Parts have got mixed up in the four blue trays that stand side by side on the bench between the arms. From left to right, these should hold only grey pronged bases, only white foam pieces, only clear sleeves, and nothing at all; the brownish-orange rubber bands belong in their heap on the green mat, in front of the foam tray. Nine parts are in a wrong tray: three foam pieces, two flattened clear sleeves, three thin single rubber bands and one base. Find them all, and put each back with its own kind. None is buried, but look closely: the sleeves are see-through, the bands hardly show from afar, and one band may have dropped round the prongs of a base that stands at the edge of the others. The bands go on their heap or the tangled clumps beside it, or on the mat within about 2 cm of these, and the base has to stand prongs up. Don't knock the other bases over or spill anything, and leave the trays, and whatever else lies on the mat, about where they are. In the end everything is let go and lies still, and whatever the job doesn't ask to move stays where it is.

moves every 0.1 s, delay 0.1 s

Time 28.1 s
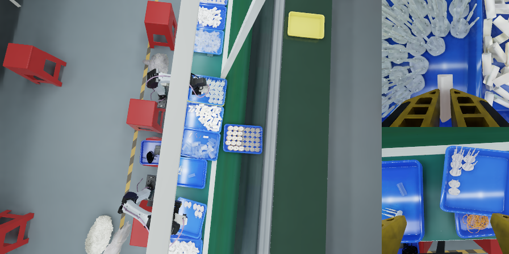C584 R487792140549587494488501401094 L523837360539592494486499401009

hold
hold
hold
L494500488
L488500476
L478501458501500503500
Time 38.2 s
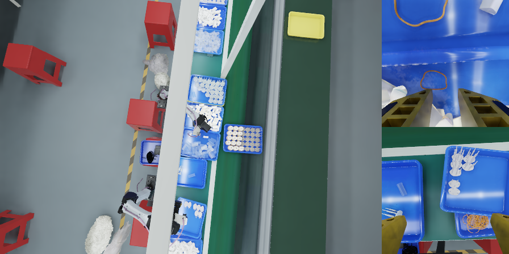C584 R487792140549587494488501401094 L519860296499600500402499518028

L498514501
L498514501
L498514500
L498514501
L498514501
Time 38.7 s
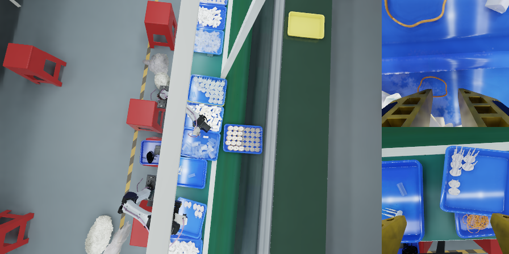C584 R487792140549587494488501401094 L519863296499600500402499519028

L498514501
L498514501
L498514501
L497515501
L496517502
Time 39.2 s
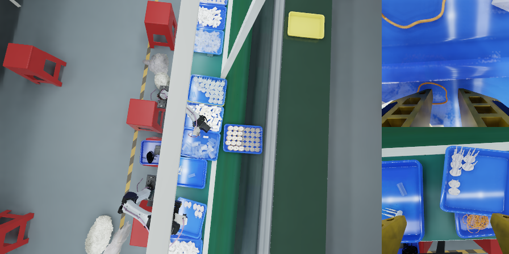C584 R487792140549587494488501401094 L519865296499600499402499519028

L500500500500500500500
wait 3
L501501499500500499495
L501501499500500499495
L501501499500500499494
L501501499500500500494
L501501499500500500494
L501501499500500500494
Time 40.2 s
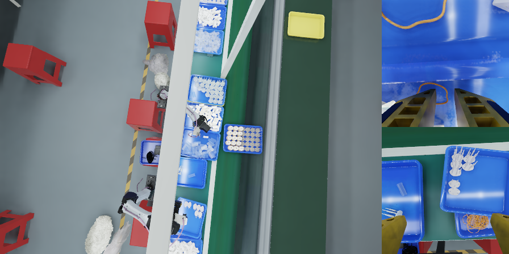C584 R487792140549587494488501401094 L519866295499600499402500519019

L500501500500500500494
L500501500500500500494
L499500500500500500495
L499501500500500500495
L499501500500500500495
